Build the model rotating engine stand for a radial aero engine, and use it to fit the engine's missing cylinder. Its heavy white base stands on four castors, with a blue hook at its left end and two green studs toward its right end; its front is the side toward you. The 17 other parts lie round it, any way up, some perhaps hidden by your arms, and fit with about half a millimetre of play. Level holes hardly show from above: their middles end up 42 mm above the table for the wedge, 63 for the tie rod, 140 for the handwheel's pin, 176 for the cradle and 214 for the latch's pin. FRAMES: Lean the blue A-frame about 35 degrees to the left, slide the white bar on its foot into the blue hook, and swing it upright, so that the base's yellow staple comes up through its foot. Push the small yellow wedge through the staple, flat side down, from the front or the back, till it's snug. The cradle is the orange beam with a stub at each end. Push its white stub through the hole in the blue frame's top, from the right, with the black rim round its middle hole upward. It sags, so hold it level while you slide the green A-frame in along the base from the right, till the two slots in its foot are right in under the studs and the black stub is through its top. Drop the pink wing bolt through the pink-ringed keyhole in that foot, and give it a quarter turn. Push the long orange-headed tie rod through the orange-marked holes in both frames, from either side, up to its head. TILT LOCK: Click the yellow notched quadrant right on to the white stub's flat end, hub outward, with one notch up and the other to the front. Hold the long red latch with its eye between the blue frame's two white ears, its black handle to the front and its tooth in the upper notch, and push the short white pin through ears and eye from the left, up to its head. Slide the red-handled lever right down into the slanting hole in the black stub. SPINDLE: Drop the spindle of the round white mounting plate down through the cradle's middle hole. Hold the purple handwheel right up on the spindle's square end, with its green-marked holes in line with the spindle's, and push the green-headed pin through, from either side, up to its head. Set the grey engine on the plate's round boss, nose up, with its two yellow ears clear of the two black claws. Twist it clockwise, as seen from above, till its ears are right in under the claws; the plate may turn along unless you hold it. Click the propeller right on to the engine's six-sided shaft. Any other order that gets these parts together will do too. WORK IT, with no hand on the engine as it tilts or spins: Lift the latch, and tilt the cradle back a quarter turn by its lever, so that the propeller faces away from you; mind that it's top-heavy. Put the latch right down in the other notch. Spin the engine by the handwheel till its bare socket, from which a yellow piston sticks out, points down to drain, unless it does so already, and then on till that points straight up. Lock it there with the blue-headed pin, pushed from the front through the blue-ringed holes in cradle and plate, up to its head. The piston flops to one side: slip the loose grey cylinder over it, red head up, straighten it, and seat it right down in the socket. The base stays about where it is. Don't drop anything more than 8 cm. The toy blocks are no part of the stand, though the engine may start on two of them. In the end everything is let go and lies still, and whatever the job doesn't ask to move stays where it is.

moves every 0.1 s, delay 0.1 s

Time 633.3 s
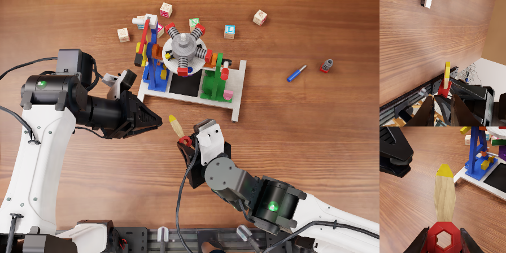C573 R497670296440546565580526555026 L485661303580560505559420513016

L500498500
L500498499
L500498499
hold
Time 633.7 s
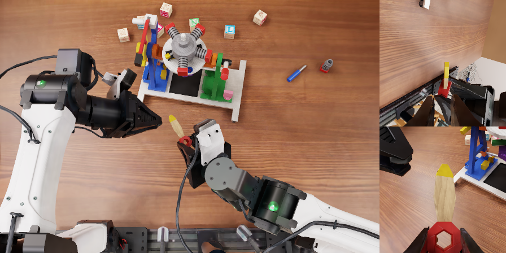C573 R497671296440546565580526555026 L485661303580559505559420511016

hold
hold
hold
hold
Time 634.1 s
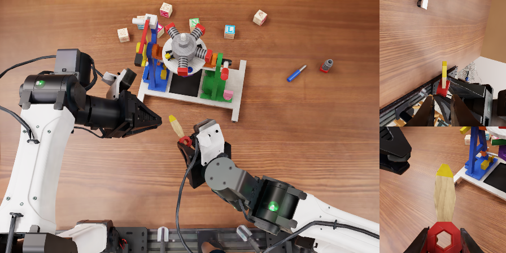C573 R497671296440546565580526555026 L485660303581559505558419510016

hold
R497493508500501498490 L489497501502499503500
R494486517500503496490 L479494502505498506500
R486468534501505495490 L464495511514496516500
R479453546502507494490 L454500517522494526500
